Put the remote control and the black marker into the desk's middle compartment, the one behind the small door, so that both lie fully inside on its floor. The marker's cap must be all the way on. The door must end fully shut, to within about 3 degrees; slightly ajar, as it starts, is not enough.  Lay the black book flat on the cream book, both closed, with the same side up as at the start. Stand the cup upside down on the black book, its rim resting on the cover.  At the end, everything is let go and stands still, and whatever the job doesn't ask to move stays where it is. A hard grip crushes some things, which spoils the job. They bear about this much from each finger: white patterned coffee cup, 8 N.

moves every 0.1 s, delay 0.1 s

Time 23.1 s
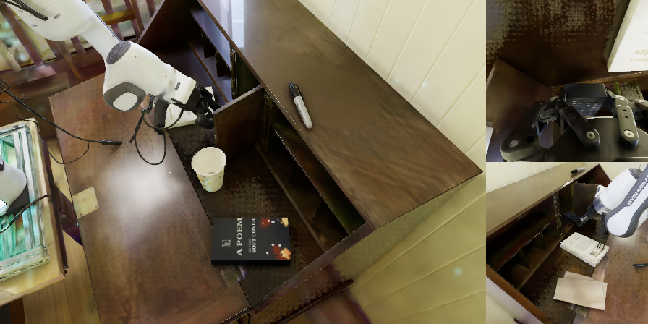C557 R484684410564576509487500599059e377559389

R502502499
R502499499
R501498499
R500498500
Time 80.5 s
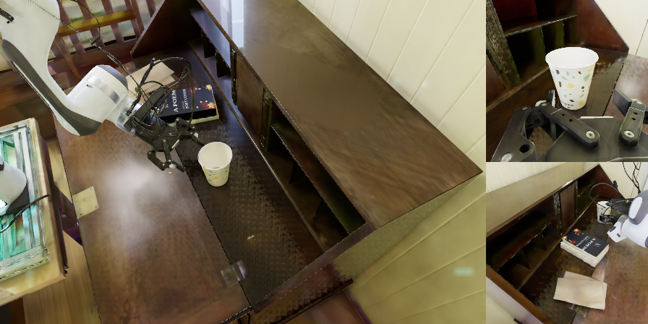C557 R469679368583530454450504413088e371550380

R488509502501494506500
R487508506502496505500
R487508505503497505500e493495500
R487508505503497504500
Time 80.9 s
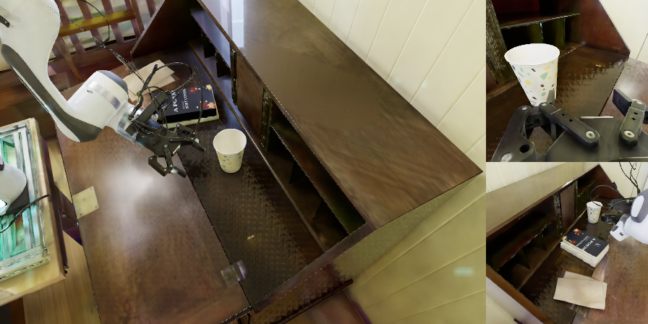C557 R470680365584530455453499412088e371550379

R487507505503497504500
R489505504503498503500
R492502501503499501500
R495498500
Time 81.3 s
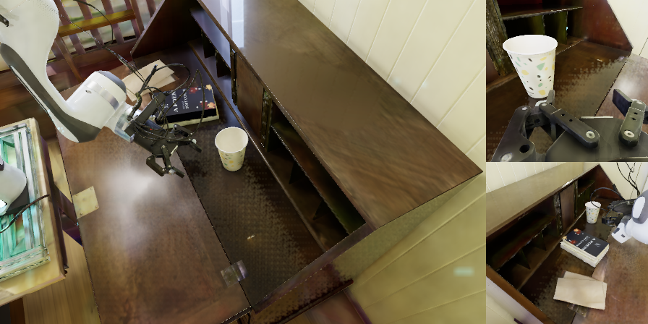C557 R468682367584534457455498411088e371550380

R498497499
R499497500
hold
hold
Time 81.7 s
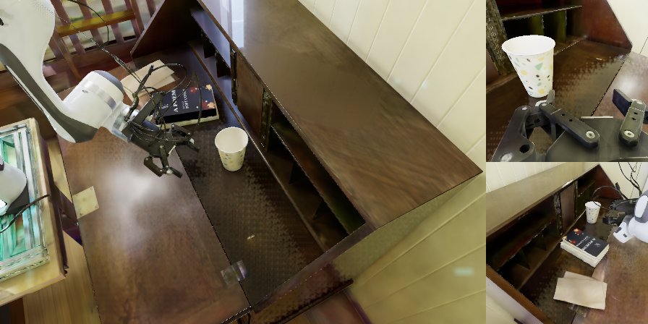C557 R467681366584535458455500410088e370549379

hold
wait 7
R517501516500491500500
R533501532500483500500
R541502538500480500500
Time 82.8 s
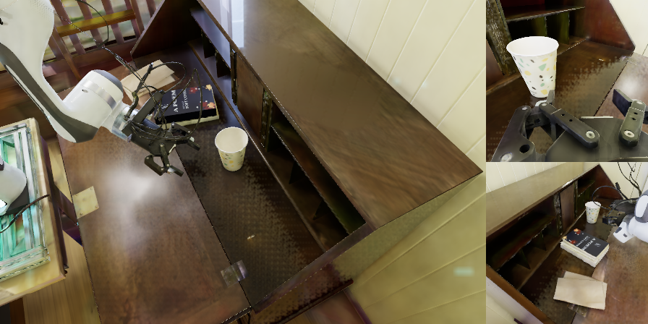C557 R468681369586534462460500408088e370549379

R542504536500481501500
R532507525500487501500
R524509516500491501500
R515510508500495501500
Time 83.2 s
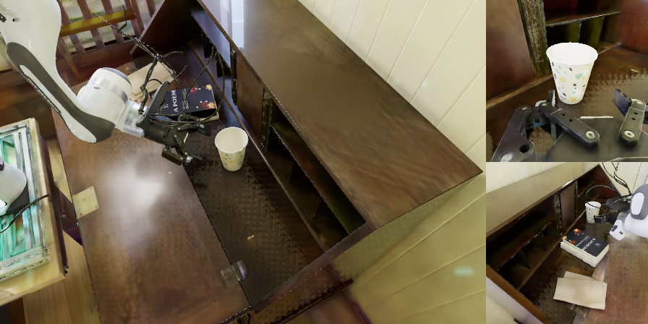C557 R477679379592534479477500403088e371550379

R510509504
R507508502
R506507501
R506506501
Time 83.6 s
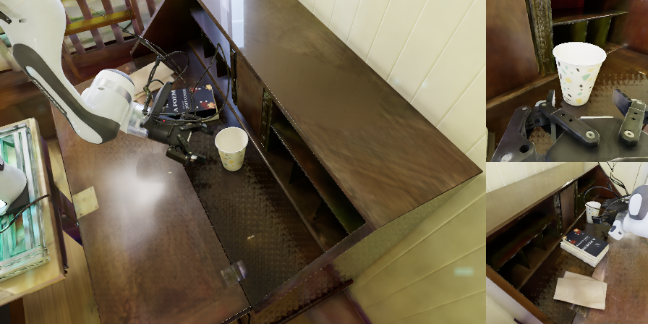C557 R479680380592533481480499402088e372551379

R506506501
R506506500
R504505500
R502503501
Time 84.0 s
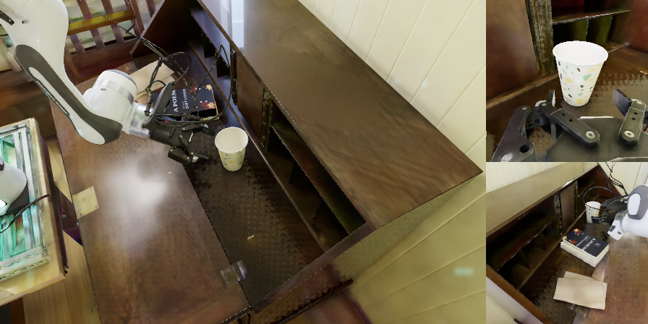C557 R480681380592534481480499402088e373552379

R500502502
R499500502
R499499501
R499498500
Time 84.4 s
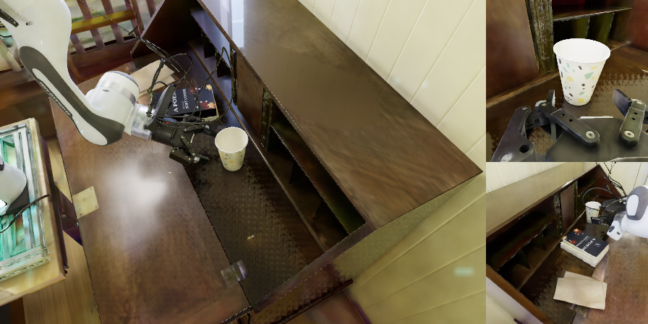C557 R481682381592535482481500402088e374553380

R499498499
R499498499
R499498500
R499498500
R499498500
R499498500
R522504495
R545510491
R554514489
R554519489
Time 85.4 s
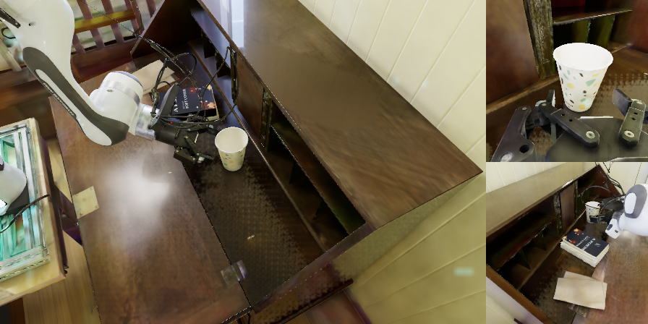C557 R486681379592534482480500402088e376554379

R541521493
R529519497
R515514501
R504509503
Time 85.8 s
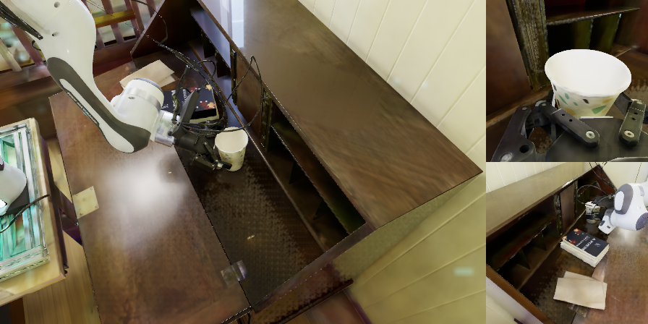C557 R497684376592534481480500402088e382559379

R500506503500500501487
R499504502500500501487
R500504502500500501490
R500504502
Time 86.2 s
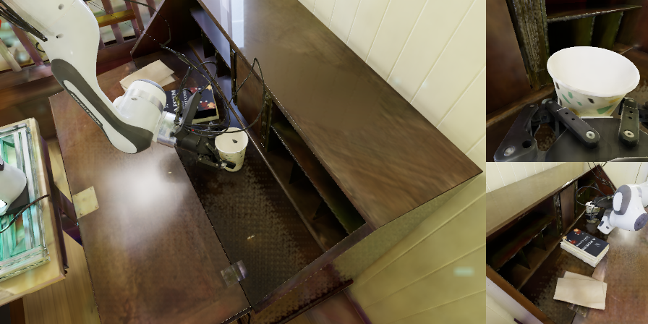C557 R498685377592534481480500402075e383560379

R500504502
R500503502
R501503502
R501502502
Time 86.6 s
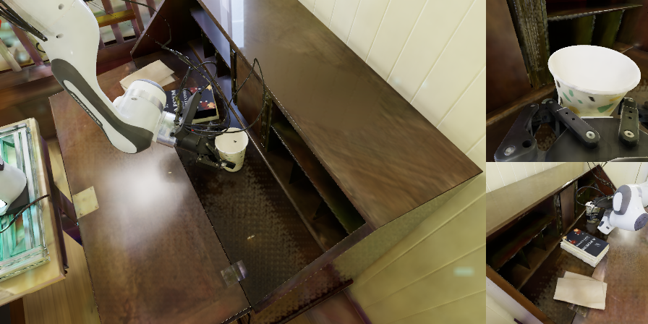C557 R497685377592535481480500402075e383560379

R501502501
R501502500
R501502499
R496436504
